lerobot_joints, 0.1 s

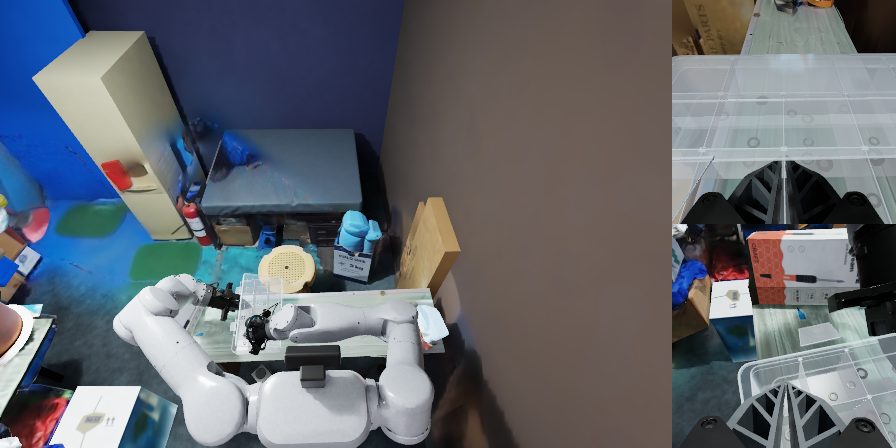R joints -33 -76 6 -113 75 48 -23, 258 243 179, 13 73 -67, 98 -19 -2, 0. L joints 163 43 -99 -70 -89 -46 -58, 392 265 104, 3 -80 -60, -100 -4 0, 2. Camera -129 -26 1220, 64 -4 -77, -3 -100 2
{"right_j1.pos": -32.8, "right_j2.pos": -75.5, "right_j3.pos": 5.8, "right_j4.pos": -112.5, "right_j5.pos": 75.2, "right_j6.pos": 48.1, "right_j7.pos": -22.6, "right_grip.pos": 0, "left_j1.pos": 163.2, "left_j2.pos": 43.3, "left_j3.pos": -98.5, "left_j4.pos": -69.7, "left_j5.pos": -88.5, "left_j6.pos": -45.6, "left_j7.pos": -58.5, "left_grip.pos": 3}

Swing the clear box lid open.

{"right_j1.pos": -31.9, "right_j2.pos": -75.6, "right_j3.pos": 5.2, "right_j4.pos": -112.4, "right_j5.pos": 75.4, "right_j6.pos": 47.8, "right_j7.pos": -22.9, "right_grip.pos": 0, "left_j1.pos": 163.2, "left_j2.pos": 43.3, "left_j3.pos": -98.5, "left_j4.pos": -69.7, "left_j5.pos": -88.5, "left_j6.pos": -45.6, "left_j7.pos": -58.5, "left_grip.pos": 0}
